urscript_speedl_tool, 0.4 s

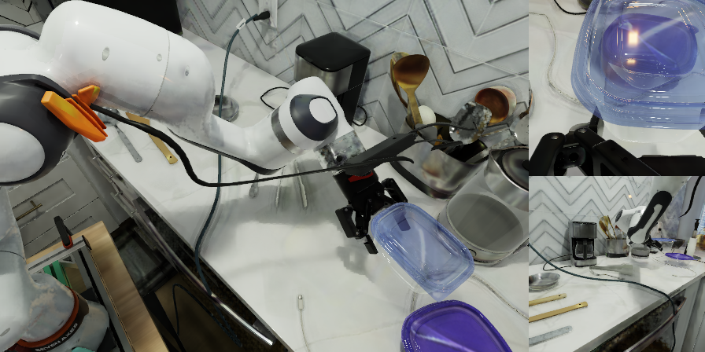R 242 537 283, 49 52 -70, -82 -1 -57, 85. Camera 654, 0 77 64, 100 0 0

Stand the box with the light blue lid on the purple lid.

speedl(in_tool([0.095, 0.046, 0.166, 0.09, 0.00, -0.05]), a=5)
rq_move(134)
